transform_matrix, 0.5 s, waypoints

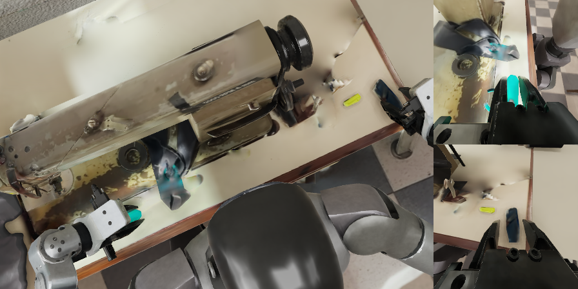R 154 -353 35, 76 18 -63, 24 -97 1, 40. L 126 169 31, 7 -74 -67, -99 -11 1, 19. Camera 30 52 912, 18 -7 -98, -36 -93 0
right matrix: 0.608 0.238 0.757 0.154 0.157 -0.971 0.179 -0.353 0.778 0.010 -0.628 0.035; gripper: 0.040
left matrix: 0.083 -0.994 0.073 0.126 -0.668 -0.110 -0.736 0.169 0.740 0.012 -0.673 0.031; gripper: 0.019

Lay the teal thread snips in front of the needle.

right matrix: 0.468 0.455 0.757 0.152 0.350 -0.882 0.314 -0.330 0.811 0.118 -0.573 0.050; gripper: 0.041
left matrix: 0.115 -0.986 0.122 0.120 -0.664 -0.167 -0.729 0.226 0.739 0.003 -0.674 0.023; gripper: 0.000
